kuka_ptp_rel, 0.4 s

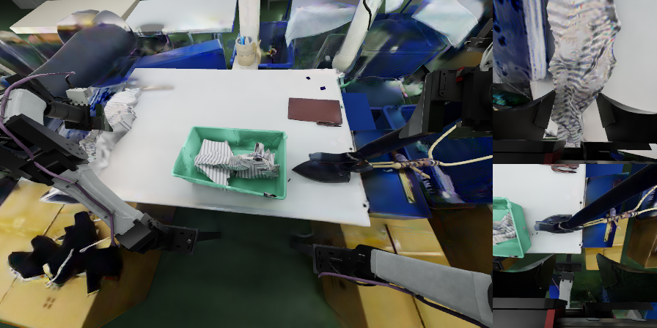R joints -10 87 110 -87 -4 -11, 280 -345 294, 44 0 -90, 3 -100 2, 87. L joints 49 141 133 -55 14 40, 387 709 76, 47 17 -87, 12 -98 -13, 86. Camera 52 -8 567, 41 10 -91, 12 -99 -6

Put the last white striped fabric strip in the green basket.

L: PTP_REL {A1 -0.42, A2 1.87, A3 -1.76, A4 3.85, A5 -0.50, A6 -0.48}
L: GRIP(87.0)
